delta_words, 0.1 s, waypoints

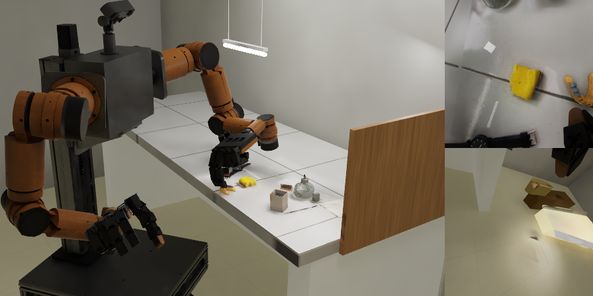R -207 735 1211, 72 64 -27, 35 0 94, 150, tips -94 -46 167, -184 -207 116, -160 -231 111, -37 -90 42, -19 -109 34. L 16 794 1852, 4 100 4, 0 4 -100, 87, tips -97 65 156, -129 156 153, -104 176 151, -37 91 43, -18 109 35. Camera 854, 0 34 94, 100 0 0

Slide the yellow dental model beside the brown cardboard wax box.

Ri500500501m500500500r500500499l500500500 L left 2 near 1 tipaway 0 close 1t500499500i501499500m501499500r500500499l500500499
